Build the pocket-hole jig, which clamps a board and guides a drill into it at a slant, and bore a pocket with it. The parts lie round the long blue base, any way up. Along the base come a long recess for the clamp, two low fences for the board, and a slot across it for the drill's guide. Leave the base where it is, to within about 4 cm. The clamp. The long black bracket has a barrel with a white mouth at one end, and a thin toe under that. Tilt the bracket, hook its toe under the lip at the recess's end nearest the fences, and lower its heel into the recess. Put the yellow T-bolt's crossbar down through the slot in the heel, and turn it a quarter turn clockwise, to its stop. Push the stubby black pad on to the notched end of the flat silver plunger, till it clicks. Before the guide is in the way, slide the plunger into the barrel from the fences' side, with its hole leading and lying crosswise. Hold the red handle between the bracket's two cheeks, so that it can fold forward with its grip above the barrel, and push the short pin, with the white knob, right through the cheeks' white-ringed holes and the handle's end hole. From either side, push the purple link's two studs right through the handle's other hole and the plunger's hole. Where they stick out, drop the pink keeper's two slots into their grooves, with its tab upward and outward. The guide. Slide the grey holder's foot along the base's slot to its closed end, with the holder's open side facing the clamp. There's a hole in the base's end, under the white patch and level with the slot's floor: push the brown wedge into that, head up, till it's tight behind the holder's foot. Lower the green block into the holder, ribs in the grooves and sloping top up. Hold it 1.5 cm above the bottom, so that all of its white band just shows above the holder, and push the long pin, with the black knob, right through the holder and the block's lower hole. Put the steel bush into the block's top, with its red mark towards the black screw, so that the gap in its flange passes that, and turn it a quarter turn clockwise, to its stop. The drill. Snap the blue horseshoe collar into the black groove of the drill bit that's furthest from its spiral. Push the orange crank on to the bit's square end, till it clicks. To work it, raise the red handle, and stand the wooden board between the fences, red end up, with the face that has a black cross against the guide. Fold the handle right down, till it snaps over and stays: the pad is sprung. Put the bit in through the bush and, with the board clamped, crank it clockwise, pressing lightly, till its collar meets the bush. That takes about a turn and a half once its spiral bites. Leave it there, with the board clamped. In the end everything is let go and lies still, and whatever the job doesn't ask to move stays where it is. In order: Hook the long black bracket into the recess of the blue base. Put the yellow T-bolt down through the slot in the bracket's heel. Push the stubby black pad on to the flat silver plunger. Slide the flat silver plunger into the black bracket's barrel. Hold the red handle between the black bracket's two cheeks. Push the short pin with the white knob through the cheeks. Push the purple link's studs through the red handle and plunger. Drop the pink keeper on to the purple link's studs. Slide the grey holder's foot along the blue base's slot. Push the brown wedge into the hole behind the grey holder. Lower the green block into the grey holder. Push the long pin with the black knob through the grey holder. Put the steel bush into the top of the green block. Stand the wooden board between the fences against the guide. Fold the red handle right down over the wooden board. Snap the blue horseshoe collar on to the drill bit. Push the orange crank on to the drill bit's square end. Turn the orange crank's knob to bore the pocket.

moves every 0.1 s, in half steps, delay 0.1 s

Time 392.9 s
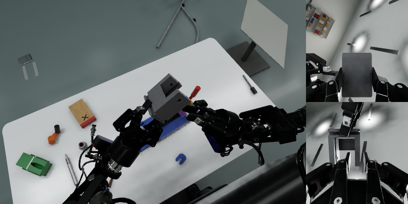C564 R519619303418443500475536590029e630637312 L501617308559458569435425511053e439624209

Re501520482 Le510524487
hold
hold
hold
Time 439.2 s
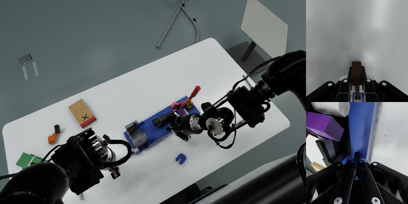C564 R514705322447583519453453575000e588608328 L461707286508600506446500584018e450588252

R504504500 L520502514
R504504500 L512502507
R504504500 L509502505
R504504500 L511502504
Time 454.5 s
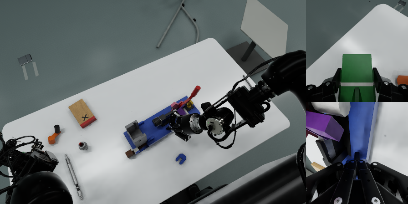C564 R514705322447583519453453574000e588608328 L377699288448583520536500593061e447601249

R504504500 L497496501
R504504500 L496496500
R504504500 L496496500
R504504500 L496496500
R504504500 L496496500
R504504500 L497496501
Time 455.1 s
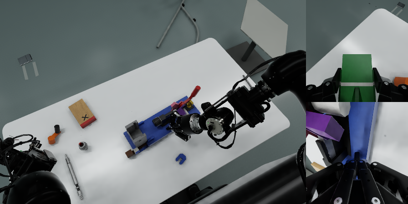C564 R514705322447583519453453574000e588608328 L377699287448583520536500593061e447600249

R504504500 L499496502
R504504500
R504504500
R504504500
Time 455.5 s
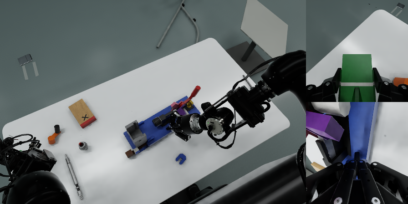C564 R514705322447583519453453574000e589607328 L377699288448583520536500593061e447597249

R504504500
R507478500 L530472513505496491490
R511454497 L562446525508494482490
R510442499 L570442539512494479490
R514446496e512448503 L566456537512494479490
R516452496e509448501 L564468529511496478490
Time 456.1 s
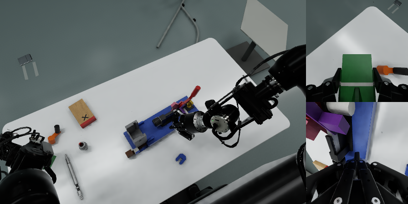C564 R518696320448584518452454575000e592600329 L389690292458588523531490595061e448587248

R518444501501500503540 L564470529511496478490
R519434504500502504540 L563472531509496480490
R517430507500502504540 L565472532509496480490
R514428508498502508535e540438491 L566472530511496478490e494476475
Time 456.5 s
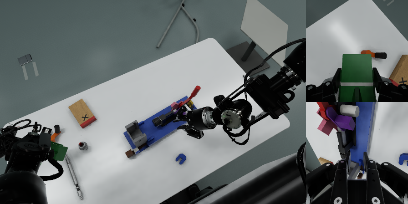C564 R522685320447583518453454576042e598590328 L402684297470592527526480595061e448580245

R515428514497504510522e545438487 L568472531511498478490e492480474
R519430516498504508510 L566474530511498478490
R518430517498502511500 L566476530509498477490
R517428519496502514500 L569476529509498477490
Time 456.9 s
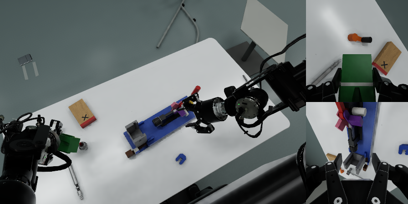C564 R526672322443581516458454578063e608580326 L415680303484593532520471594061e448575241

R517430522496504514500 L568474531511498478490
R516430524498504515500 L569474529509500477490
R516430521497502517500 L569476529509500477490
R515430523497502517500 L568476531509500477490
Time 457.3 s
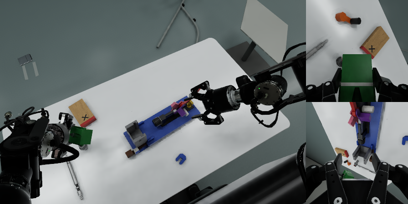C564 R530659326436575514463453581063e622575321 L428675308498592538513463592061e448573240

R514430524500500516500 L569476529509500477490
R512428526500498519500 L569476529509500477490
R514430527500500519500 L570478527509502477490
R508432530504500521500 L569478529509502477490
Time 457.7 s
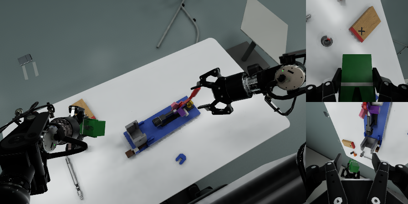C564 R533646330427568512468451581063e634574315 L442670314512589543506456590061e448572239

R502432529506496522500 L569476529510502476490
R500434528506496522500 L570478527509502477490
R476460528506496517500 L569480525509502477490
R453490524506496513500 L571480526507504476490
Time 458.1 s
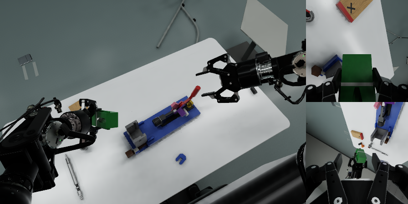C564 R532635335418556512473445579063e639575312 L455666319526583549499450587061e448573239

R443506517506496510500 L570480527507504476490
R465504507503496507500e474510524 L570480527509504477490
R487500502e495510509 L571480528509504477490
R497498501 L571482526507504476490
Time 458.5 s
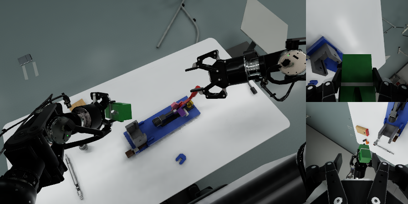C564 R525636337416552511474442577063e634576316 L468661325540575552493446584061e448574241

R499496502 L571482526507504476490
R499494502 L570480527510504476490
R499494502 L573480527510506476490
L571480526507506476490
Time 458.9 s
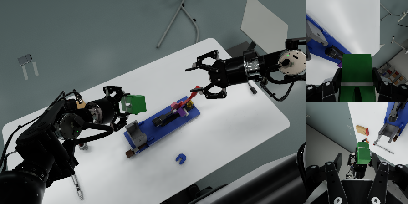C564 R525636337415552511474442577063e634577316 L482657330553565555486443581061e448577244

L571480526507506476490
L570480527509506477490e499532518
L571482526509506477490e500536519
L571480526508506475490
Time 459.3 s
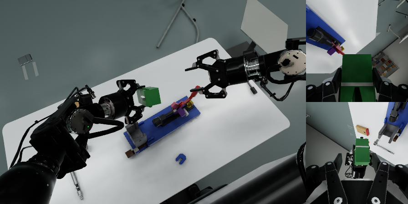C564 R525636337415552511474442577063e635577316 L495653335564552556480441578061e449582248

L566482523507506476490
L542488516504504486490
L534490513504504489490
L536488514505504487490
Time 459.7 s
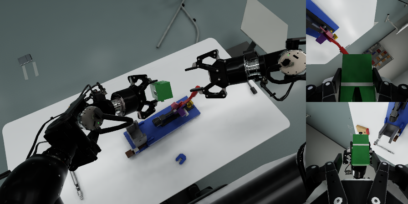C564 R525636337415552511474442577063e635576316 L504650339571543556476440577061e450587251

L537490512505502487490
L531490511503502490490
L525490508502502492490
L522492506502502492490
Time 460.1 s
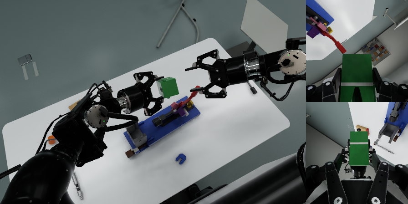C564 R525636337415552511474442577063e635576316 L510649341574537555474440576061e452589254

L519494504502502492490
L518492506502502492490
L518490508502502492490
L518492506501502494490e499518502
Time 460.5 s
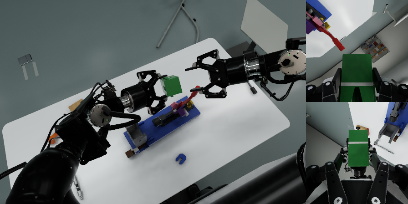C564 R525636337415552511474442577063e635576316 L513648342576534555472440575061e452591255

L512494503e497514498
L504496500
hold
L502496501
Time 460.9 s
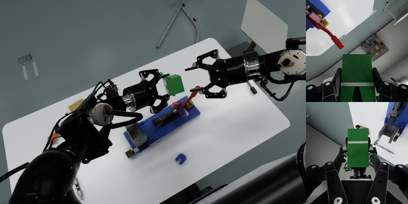C564 R525636337415552511474442577063e635576316 L514648342577533554472440575061e452592255

L503496502
L503496502
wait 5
R486510501500498500500
R474518501499494502500
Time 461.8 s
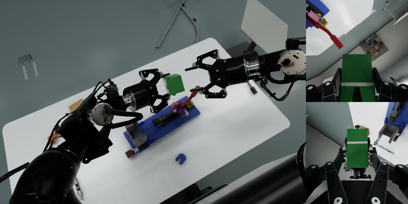C564 R524636337415552511474441577063e633577317 L514647343577532555472441575061e452593255

R472522500499492502500
R483516501
R486512501
R486510501
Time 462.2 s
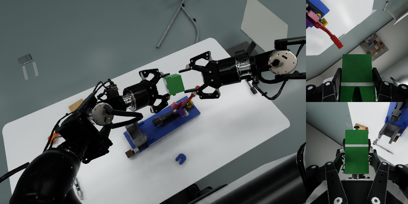C564 R520639338415551508472441576063e629577319 L514647343577532555472441575061e452593255

R485510498
R487508499
R487510499
R486510501
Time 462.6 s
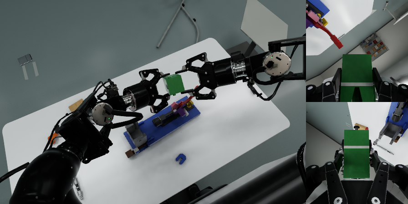C564 R517641338415551508472441576063e626578321 L514647343577532555472441575061e452593255

R489508498
R496504500
hold
hold
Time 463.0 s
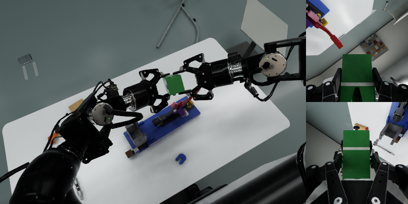C564 R516641338415551508472441576063e625578322 L514647343577532555472441575061e452593255

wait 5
R500500500500500500460
R500500500500500500460
R500500500500500500460
R501500498500500500460
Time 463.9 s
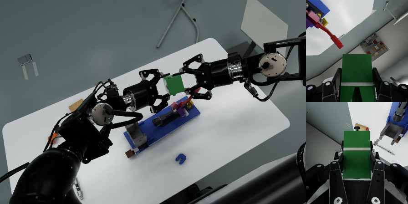C564 R516641338415551508472441576051e625578322 L514648342577533555472441575061e452593255

R501500498500500500460
hold
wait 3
L500500500502500501514
L500500500502500501510
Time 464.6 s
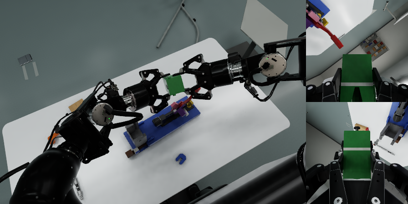C564 R516641338415551509472441576051e625578322 L514647343577532555472440575061e452593255

L500500500500500500508
L499504497
L498504499
L498504499
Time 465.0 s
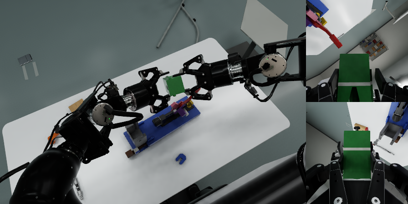C564 R516642337415551508472441576051e625578322 L514647343577532555472440575070e452592254

L484496488
L471490478
L468488479
L484494488
L487494490
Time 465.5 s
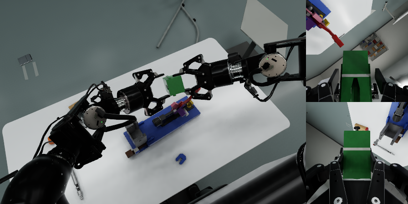C564 R516642338415551508472441576051e625578322 L509645339577532555471440575070e449591251

L487494487
L484494488
L487496490e487506483
L489496491e488506486
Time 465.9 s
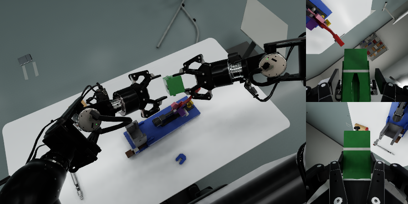C564 R516642338415551508472441576051e625578322 L507644337577532555472440575070e448590249

L488496493
L487498490
L492498493
L498500496
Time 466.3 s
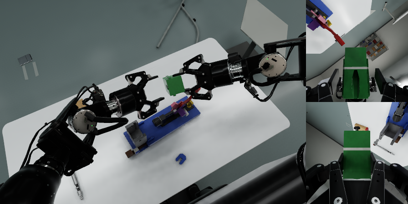C564 R516642338415551508472441576051e625578322 L505643336577532555472440575070e446590247

hold
hold
hold
R510474511492504505490 L490486494503496490493
R522448522485510510490 L480470491507492483493
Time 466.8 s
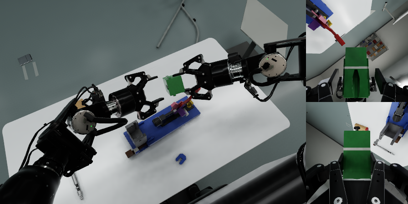C564 R517640338414551507473444578051e627578321 L504642335578530556470440574068e445591246

R520444528487512511490 L477472491506490485495
R523450528483512513490 L486484496508490479500
R528452531476514516490 L491492499510488471500
R528456535475518518490 L490504501509488468500e487568483
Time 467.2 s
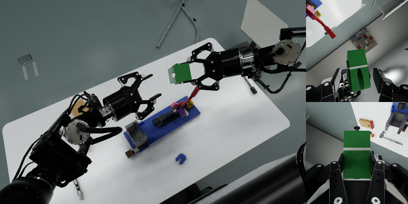C564 R522629343410544508486453587051e633578318 L501637335576513563455441567064e443595242

R525462533474516517490 L492506502512488468500e490576482
R521470527471514518490 L488510505512486468500
R520474528473514519490 L495514504509488468500
R516480524471514518490 L509506520511490469500
